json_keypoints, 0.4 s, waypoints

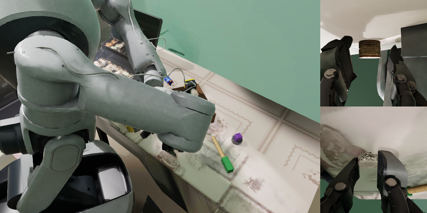R 309 -205 12, 18 -30 -94, 86 50 1, 22. L 155 80 18, -61 21 -76, -34 -94 1, 41. Camera 70 -662 844, 24 63 -74, 93 -36 0
{"right": {"points": [287.9, -169.5, 124.5, 291.3, -215.8, 11.8, 327.6, -194.7, 12.1]}, "left": {"points": [228.5, 55.1, 109.5, 144.5, 51.5, 18.5, 165.3, 109.2, 17.8]}}

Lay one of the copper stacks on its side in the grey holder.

{"right": {"points": [288.0, -169.4, 124.5, 297.1, -212.4, 11.9, 321.9, -198.0, 12.1]}, "left": {"points": [228.9, 55.5, 109.4, 145.6, 53.9, 18.2, 165.8, 109.1, 17.8]}}
